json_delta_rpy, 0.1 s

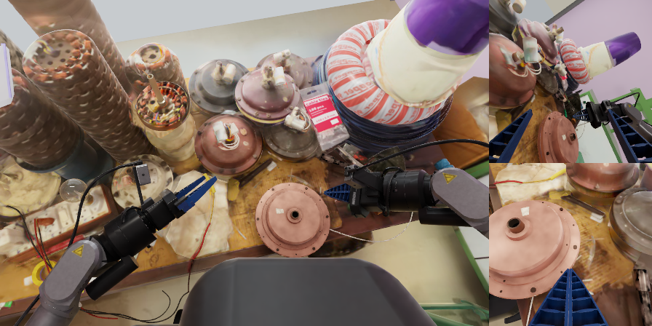R 349 -221 88, 18 68 -71, 97 -26 0, 0. L 346 93 196, 65 -76 -6, -33 -36 87, 101. Camera 136 5 808, 38 0 -92, 0 -100 0

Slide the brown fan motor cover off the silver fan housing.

{"left": {"position": {"x": -8.0, "y": -16.5, "z": -11.2}, "rotation": {"roll": -1.8, "pitch": 2.7, "yaw": -0.1}}}
